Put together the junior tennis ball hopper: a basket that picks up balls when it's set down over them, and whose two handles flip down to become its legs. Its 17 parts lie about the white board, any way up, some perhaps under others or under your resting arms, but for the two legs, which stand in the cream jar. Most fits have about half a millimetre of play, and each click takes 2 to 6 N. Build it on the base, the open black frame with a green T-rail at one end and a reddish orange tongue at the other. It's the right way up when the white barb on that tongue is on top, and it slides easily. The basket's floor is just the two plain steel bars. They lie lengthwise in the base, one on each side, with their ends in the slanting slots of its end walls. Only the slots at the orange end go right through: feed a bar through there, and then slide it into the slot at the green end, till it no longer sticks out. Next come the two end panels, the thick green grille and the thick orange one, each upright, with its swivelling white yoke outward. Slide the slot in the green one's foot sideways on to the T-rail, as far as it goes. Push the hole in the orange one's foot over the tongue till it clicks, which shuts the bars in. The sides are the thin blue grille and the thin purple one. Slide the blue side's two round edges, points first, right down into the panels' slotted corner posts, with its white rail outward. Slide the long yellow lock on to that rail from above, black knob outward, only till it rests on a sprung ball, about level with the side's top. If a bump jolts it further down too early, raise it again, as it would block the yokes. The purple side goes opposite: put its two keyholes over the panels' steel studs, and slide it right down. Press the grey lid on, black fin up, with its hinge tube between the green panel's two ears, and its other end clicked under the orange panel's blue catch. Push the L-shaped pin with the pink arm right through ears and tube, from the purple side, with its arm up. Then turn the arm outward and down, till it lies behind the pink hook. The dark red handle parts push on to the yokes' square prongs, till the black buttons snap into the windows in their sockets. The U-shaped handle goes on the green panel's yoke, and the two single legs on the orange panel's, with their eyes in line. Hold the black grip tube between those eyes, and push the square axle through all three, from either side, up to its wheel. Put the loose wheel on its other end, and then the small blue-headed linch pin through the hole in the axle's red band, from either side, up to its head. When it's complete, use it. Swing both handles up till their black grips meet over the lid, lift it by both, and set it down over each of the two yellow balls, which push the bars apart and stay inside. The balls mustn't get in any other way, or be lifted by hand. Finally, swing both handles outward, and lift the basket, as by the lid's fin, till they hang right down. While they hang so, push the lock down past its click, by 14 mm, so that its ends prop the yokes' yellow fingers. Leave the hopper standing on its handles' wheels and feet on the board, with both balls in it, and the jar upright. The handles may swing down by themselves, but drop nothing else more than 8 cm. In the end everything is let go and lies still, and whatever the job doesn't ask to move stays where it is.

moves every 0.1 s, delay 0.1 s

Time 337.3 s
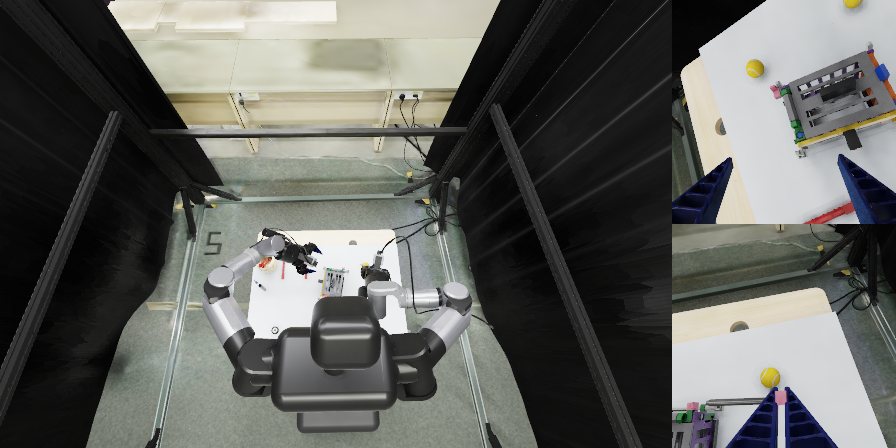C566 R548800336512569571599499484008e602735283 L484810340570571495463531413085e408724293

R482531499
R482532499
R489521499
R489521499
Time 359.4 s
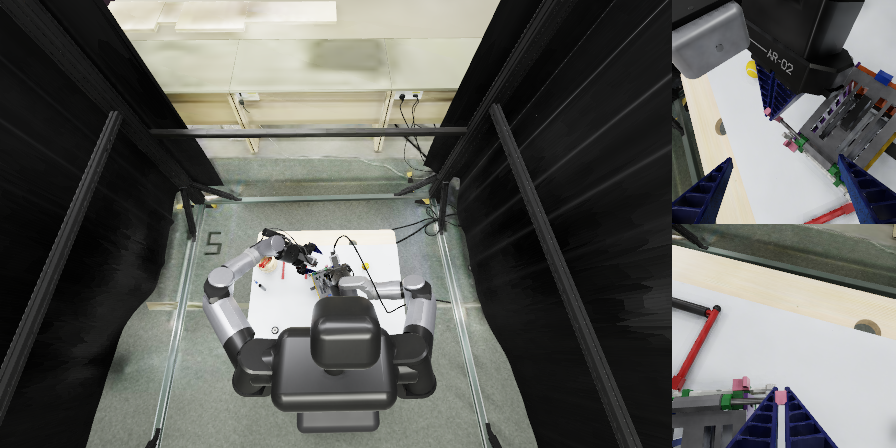C566 R501829345476570567594498535007e575748292 L484810340570571495463531413085e408724293

R494500499
R494500499
R493500498
R493500498
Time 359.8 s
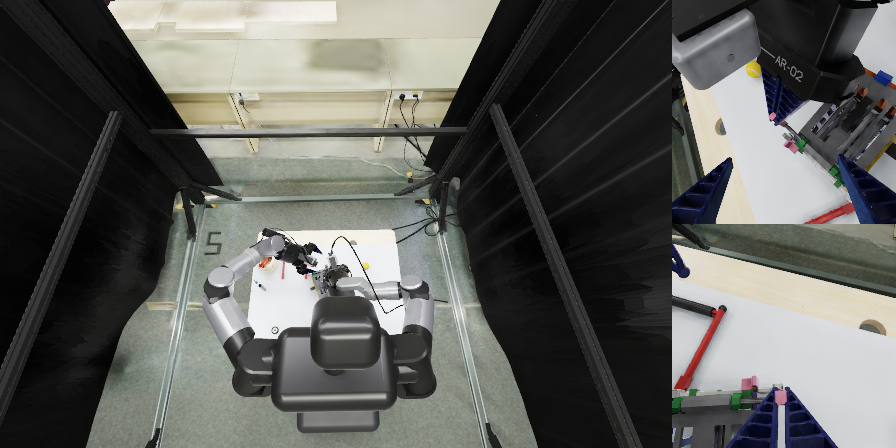C566 R499829344476570567594498535007e573749292 L484810340570571495463531413085e408724293

R494501498
R495500499
R494501497
R494501498
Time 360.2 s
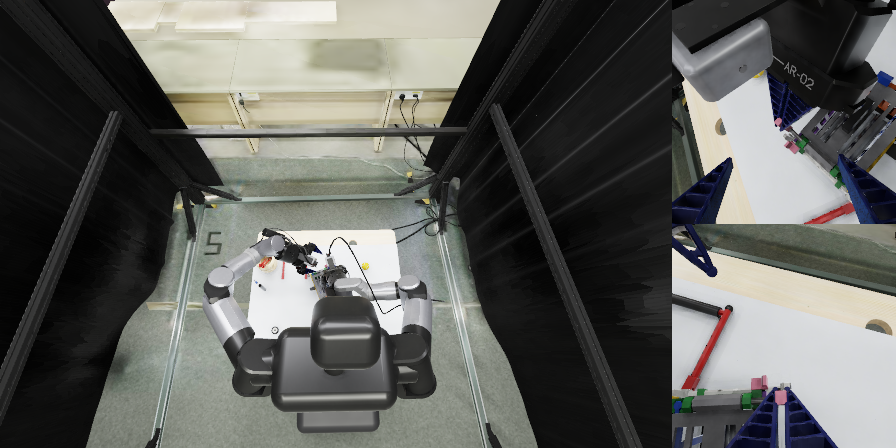C566 R497829344476570567594498535007e571749292 L484810340570571495463531413085e408724293

R494500498
R494500498
R495500498
R494500498
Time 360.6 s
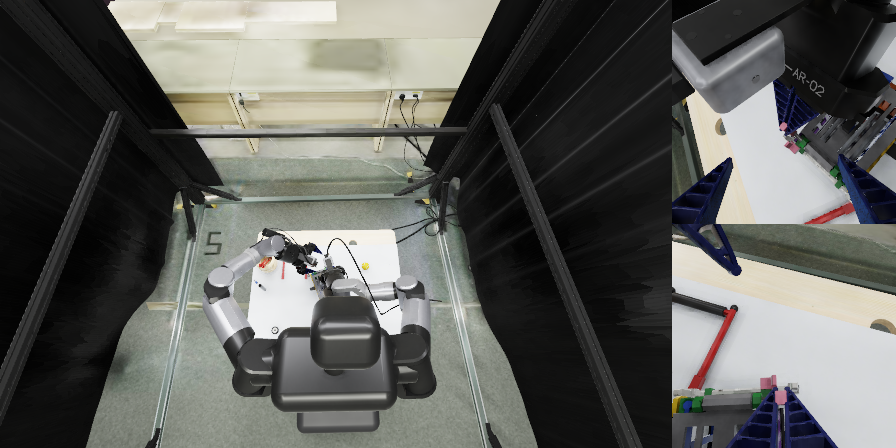C566 R494829343476570567594498535007e569750292 L484810340570571495463531413085e408724293

R494500498
R493501498
R494501498
R496501498
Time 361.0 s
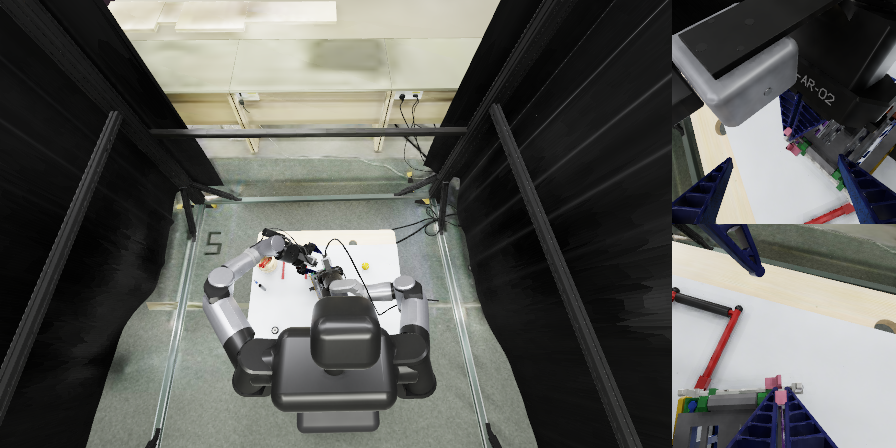C566 R492829342477570568594498535007e568751292 L484810340570571495463531413085e408724293

R497501498
R500500500
R500500500
hold
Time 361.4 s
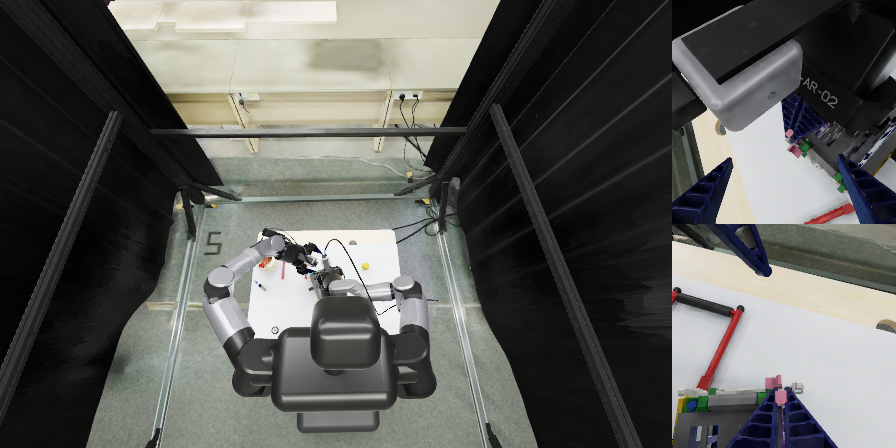C566 R492829342476570568594498535007e567751292 L484810340570571495463531413085e408724293

hold
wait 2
R499499501499500499494
hold
hold
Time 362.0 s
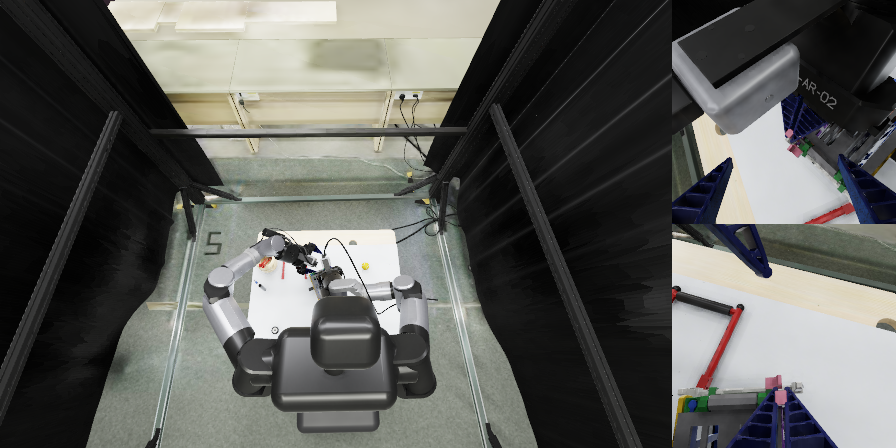C566 R492829342477571567594498535007e567750293 L484810340570571495463531413085e408724293

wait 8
R499500500
R497500500
R497500499
R497500499
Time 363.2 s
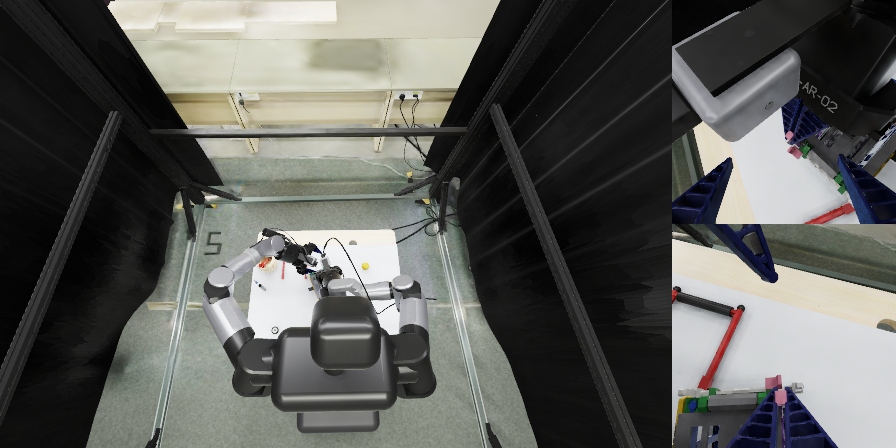C566 R491828342477571567594497535008e566750293 L484810340570571495463531413085e408724293

R497500499
R496500498
R496500498
R496501498
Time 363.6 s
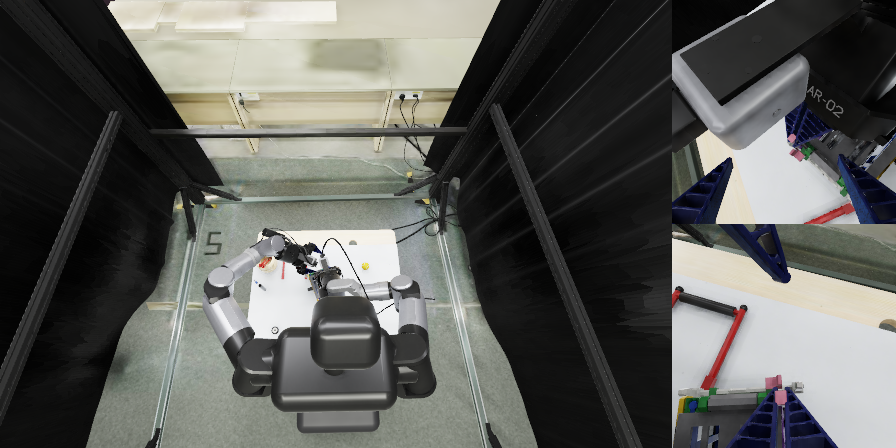C566 R490828342477571567594497535008e565751293 L484810340570571495463531413085e408724293

R497501499
R497500499
R498500498
hold
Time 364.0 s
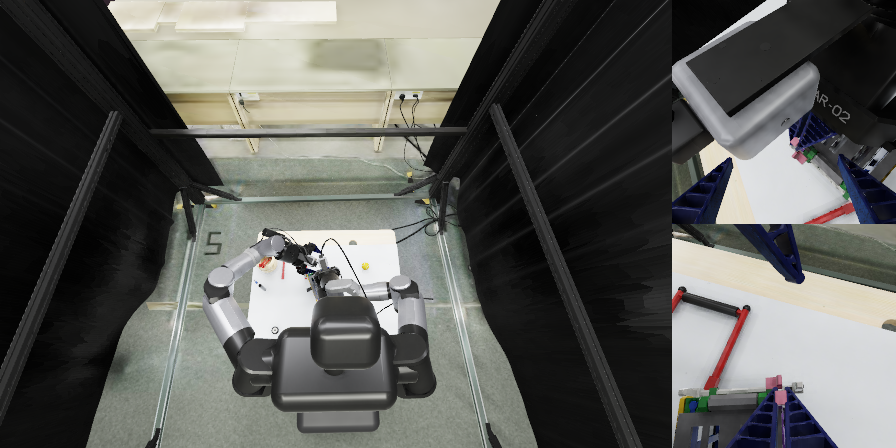C566 R489828342477571567594497535008e564751293 L484810340570571495463531413085e408724293

hold
hold
R499499499498500499493
R499498499495500497494
R499496500494500497493
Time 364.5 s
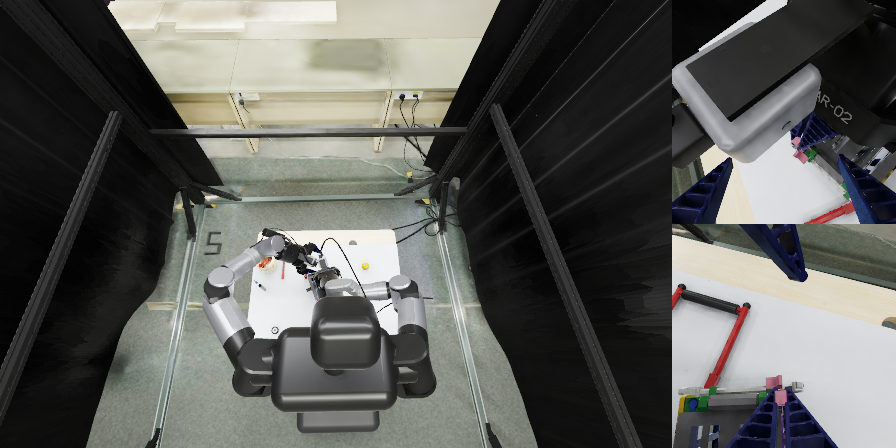C566 R489828341478573565594497535008e563750293 L484810340570571495463531413085e408724293

R500495502494500497494
R500496503497500499493
R500497503
hold
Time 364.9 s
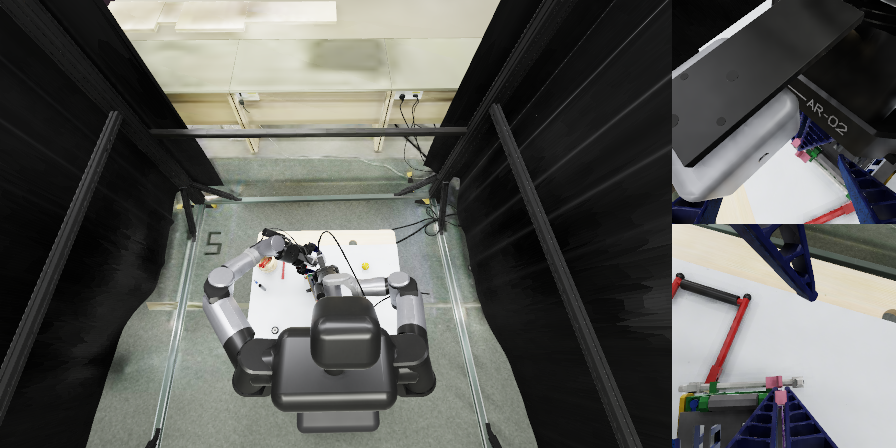C566 R488827341480578560593496535008e562748296 L484810340570571495463531413085e408724293

R501499502
R501500502
R501500502
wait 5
R501499501
R502499501
hold
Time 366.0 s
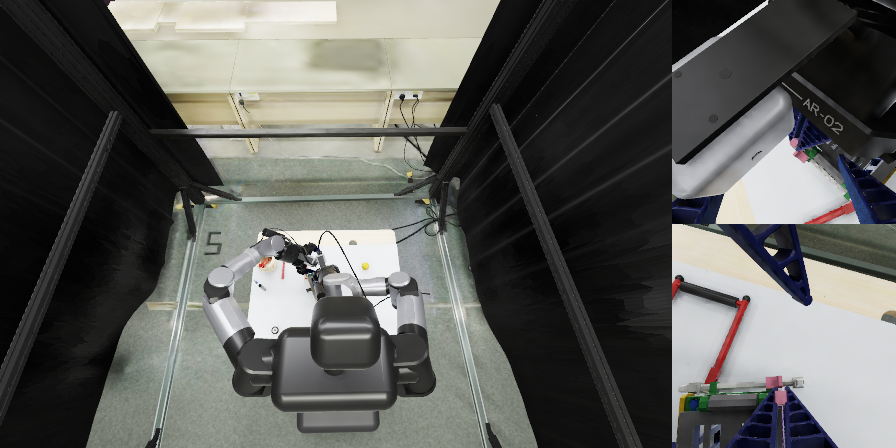C566 R489827341480577560594496535008e562748296 L484810340570571495463531413085e408724293

hold
hold
hold
R499500499
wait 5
R499500499
R499500498
hold
hold
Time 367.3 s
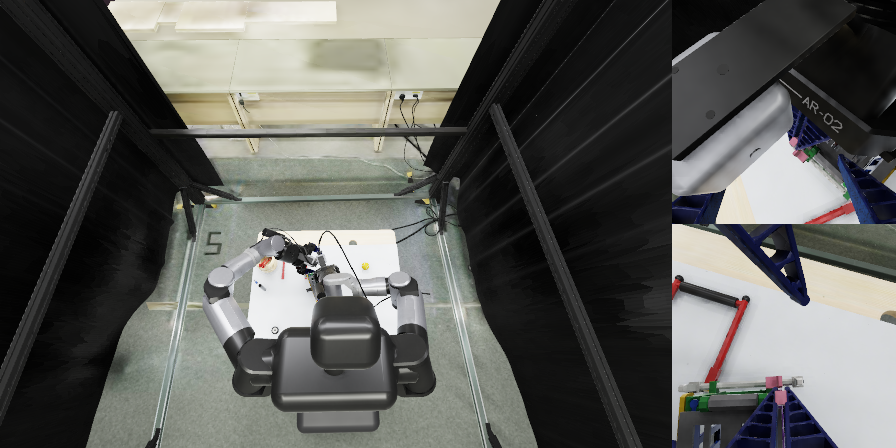C566 R489827341480577560594496535008e562748296 L484810340570571495463531413085e408724293

hold
hold
R499501500
hold
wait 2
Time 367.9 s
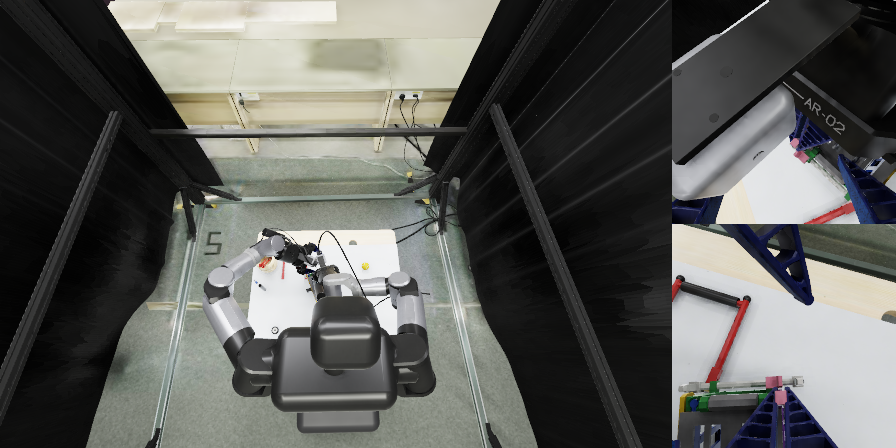C566 R488827341480577560594496535008e562748295 L484810340570571495463531413085e408724293

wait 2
R499500499
R498500499
R497500499
R497501499
R496500499
R497500499
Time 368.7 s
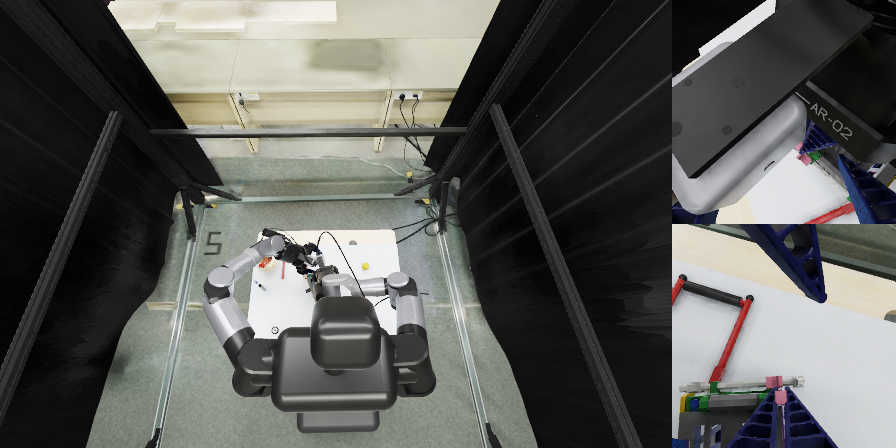C566 R487827340480577560594496535008e561748295 L484810340570571495463531413085e408724293

R497499499
R497499499
R497499500
hold
